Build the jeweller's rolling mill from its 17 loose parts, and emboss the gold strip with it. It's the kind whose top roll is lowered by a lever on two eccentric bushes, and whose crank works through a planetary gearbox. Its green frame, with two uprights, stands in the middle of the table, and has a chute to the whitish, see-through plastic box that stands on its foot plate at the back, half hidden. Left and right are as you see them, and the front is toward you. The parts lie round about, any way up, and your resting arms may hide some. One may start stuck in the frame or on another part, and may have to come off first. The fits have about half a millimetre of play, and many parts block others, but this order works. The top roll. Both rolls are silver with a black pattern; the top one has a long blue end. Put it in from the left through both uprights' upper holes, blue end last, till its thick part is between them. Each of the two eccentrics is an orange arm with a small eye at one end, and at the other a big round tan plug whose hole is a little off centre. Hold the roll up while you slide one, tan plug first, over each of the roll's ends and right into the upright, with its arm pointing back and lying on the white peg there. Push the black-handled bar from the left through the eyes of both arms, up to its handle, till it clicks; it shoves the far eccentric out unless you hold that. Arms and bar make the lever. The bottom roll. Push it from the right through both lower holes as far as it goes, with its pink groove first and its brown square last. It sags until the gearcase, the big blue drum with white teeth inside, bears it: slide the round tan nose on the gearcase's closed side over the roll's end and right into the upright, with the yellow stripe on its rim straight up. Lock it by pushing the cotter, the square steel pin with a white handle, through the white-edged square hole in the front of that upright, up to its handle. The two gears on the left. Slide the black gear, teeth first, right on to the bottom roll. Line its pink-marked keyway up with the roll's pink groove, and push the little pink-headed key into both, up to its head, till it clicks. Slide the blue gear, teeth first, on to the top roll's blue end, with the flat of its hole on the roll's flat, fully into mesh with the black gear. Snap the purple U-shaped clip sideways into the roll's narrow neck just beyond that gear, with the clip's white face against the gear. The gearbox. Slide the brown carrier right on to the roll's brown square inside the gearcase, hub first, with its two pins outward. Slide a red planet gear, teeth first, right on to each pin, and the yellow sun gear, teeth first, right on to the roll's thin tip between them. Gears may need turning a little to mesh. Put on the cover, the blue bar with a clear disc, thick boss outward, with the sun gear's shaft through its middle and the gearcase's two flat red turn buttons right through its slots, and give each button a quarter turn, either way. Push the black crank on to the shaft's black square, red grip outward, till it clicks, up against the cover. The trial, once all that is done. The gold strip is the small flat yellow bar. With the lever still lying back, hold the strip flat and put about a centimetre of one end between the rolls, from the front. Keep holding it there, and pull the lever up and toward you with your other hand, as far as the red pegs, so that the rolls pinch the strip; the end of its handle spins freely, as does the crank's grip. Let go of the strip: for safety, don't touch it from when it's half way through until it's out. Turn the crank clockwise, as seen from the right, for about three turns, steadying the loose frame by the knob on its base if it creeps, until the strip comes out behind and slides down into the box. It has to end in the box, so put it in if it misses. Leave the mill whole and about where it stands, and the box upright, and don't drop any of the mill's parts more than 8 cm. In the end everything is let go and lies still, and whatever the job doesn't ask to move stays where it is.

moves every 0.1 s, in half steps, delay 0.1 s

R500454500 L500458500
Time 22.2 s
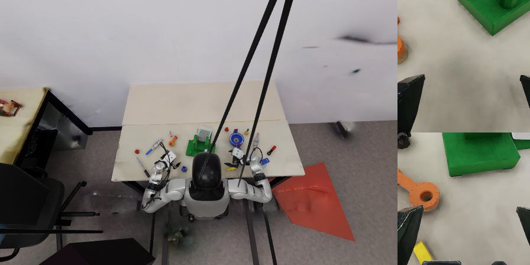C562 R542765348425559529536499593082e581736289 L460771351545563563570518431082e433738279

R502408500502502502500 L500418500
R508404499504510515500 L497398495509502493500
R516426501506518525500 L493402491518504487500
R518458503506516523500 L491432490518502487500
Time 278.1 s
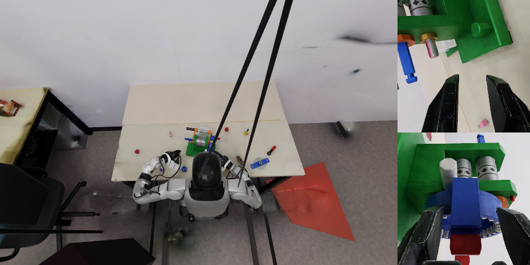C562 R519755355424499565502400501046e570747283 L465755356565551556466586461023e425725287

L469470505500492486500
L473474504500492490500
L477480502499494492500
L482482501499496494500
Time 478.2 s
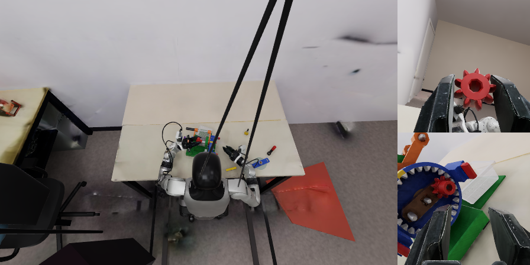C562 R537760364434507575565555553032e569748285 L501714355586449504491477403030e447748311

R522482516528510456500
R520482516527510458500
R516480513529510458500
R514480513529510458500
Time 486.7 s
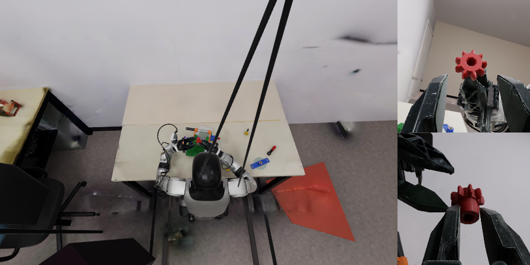C562 R499717357421457544548412499017e566748304 L493719354585448503490477403042e445747309

L481514503
L485512504
L489508502
L494504501
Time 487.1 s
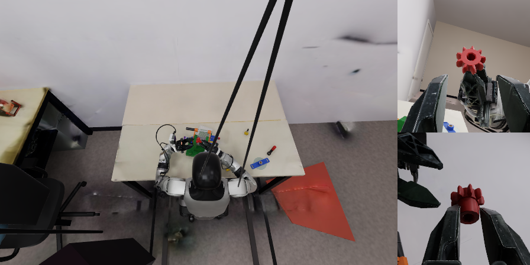C562 R499717357421457544548412499017e566748304 L491720354585448503490477403042e444747309

L496504501
L496504501
L496504501
L496504501
L496504501
L496504501
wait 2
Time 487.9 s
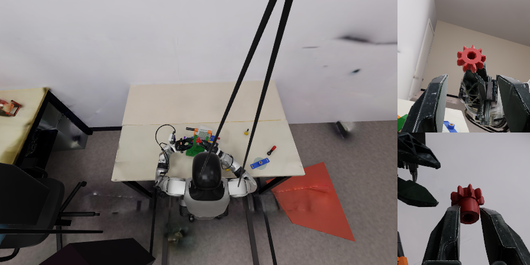C562 R499717357421457544548412499017e567748304 L490721354586449504490477403042e444747309

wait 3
R527508496501500494490
R556514491502498490490
R579516487502498488490
R557504489
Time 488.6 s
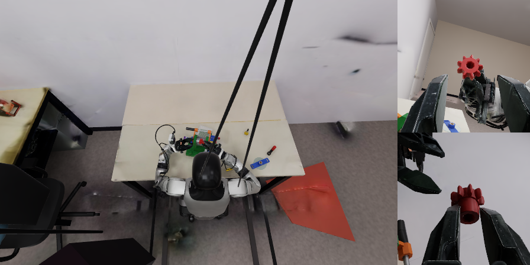C562 R505720356418462543542409499017e572745301 L490721354586449504491477403042e444747308

R556514493503502492490
R562524492504506489490
R574540492503508482490
R550522494504506489490
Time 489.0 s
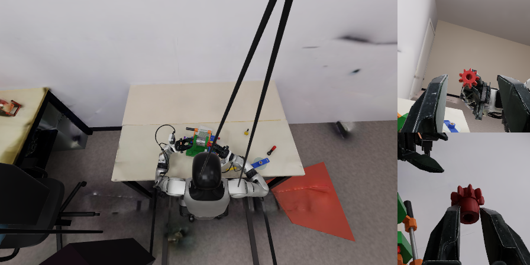C562 R517724354416468543534406497017e579738296 L490721354586449504491477403042e444747308

R542532503504506489490
R543548509502508486490
R553570513501510480490
R537550510500508486490
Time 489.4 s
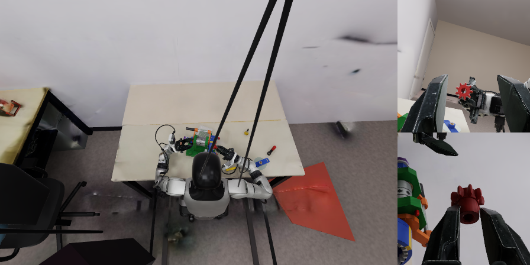C562 R524732354415474545527404495017e581736293 L490721354586449504491477403042e444747308

R534552514499504484490
R537560521499500482490
R540570525497500479490
R531558518495500483490
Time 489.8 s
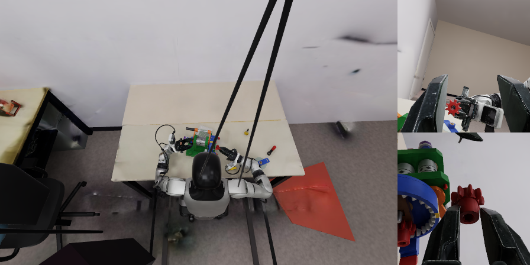C562 R529741357412482545517402493017e581735295 L490721354586449504491477403042e444747308

R514548511494500487490
R500542510494500489490
R496540511494500489490
R496536510494500489490
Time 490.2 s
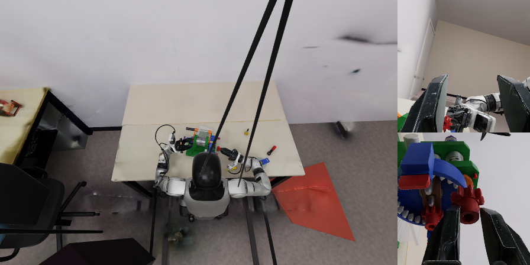C562 R529748359411490544509401496017e580736298 L490721354586449504491477403042e444747308

R499532508495502491490
R499526506495502493490
R501522508497502493490
R503518509497502493490
